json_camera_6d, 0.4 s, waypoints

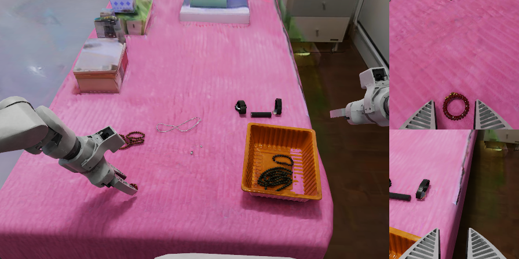R 426 -47 988, -7 3 100, 99 -10 8, 36. L -192 155 958, 36 47 81, 60 55 -58, 52. Camera 805, -2 -73 -69
{"right": {"position": [0.426, -0.047, 0.988], "rotation": [-0.105, -0.994, 0.021, 0.992, -0.104, 0.077], "gripper": 0.036}, "left": {"position": [-0.192, 0.155, 0.958], "rotation": [0.713, -0.697, 0.082, 0.601, 0.546, -0.585], "gripper": 0.052}}

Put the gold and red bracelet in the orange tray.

{"right": {"position": [0.426, -0.047, 0.988], "rotation": [-0.105, -0.994, 0.022, 0.992, -0.103, 0.077], "gripper": 0.038}, "left": {"position": [-0.186, 0.167, 0.973], "rotation": [0.711, -0.698, 0.083, 0.601, 0.542, -0.587], "gripper": 0.052}}
